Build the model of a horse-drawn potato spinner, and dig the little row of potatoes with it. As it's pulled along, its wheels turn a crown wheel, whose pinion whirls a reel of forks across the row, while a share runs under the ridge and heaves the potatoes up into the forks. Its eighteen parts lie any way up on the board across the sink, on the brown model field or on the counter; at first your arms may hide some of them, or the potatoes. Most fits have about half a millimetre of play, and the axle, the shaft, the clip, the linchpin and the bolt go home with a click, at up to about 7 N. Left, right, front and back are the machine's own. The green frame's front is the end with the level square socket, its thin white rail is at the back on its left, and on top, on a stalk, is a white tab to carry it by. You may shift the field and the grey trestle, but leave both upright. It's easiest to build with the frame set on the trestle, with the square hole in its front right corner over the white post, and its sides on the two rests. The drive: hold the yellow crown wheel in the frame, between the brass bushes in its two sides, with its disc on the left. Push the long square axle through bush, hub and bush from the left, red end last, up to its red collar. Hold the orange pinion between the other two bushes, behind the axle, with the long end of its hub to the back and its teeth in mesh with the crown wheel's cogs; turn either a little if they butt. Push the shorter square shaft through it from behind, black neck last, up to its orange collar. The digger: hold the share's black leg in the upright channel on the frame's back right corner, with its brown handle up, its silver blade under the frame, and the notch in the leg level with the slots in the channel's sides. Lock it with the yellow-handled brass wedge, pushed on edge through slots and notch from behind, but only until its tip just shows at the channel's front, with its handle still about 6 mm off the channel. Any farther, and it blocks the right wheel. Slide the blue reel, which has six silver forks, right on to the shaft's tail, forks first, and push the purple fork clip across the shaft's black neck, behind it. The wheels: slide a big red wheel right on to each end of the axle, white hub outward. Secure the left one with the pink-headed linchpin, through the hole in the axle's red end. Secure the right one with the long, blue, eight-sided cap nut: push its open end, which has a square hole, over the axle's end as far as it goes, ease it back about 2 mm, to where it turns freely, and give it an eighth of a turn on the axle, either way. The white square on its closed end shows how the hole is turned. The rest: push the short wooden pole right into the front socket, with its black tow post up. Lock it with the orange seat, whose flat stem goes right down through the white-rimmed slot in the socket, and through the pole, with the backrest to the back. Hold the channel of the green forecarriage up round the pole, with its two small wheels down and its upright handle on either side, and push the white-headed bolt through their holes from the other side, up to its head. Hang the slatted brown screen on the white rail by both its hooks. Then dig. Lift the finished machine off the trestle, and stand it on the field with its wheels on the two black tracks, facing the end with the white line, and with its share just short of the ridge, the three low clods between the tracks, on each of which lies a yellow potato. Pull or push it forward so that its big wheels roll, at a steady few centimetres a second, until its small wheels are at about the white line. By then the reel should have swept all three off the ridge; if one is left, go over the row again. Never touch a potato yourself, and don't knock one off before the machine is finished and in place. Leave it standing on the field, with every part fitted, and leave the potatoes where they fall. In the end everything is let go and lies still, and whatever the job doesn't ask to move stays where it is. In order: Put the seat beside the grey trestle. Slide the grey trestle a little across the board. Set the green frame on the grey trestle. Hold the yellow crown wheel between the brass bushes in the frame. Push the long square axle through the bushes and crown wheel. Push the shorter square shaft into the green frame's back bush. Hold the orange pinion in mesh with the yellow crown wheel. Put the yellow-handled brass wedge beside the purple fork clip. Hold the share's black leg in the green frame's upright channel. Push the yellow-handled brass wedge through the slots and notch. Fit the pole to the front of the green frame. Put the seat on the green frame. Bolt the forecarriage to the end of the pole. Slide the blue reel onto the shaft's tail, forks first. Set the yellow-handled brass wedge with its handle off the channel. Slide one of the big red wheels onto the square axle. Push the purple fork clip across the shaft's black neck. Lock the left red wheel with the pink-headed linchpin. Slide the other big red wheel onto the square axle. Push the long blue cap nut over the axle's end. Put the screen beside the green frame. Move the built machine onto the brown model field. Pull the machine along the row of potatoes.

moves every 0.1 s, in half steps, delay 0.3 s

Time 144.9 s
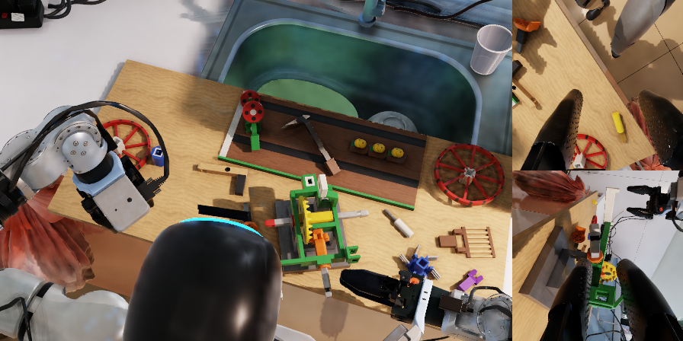C562 R530690308409518536480402496023e571661256 L455684328524596485424509436049e418640298

R500502498 L447580584519454540500
L466554554513468528500
L478526524507484515500
L490508504501494504500
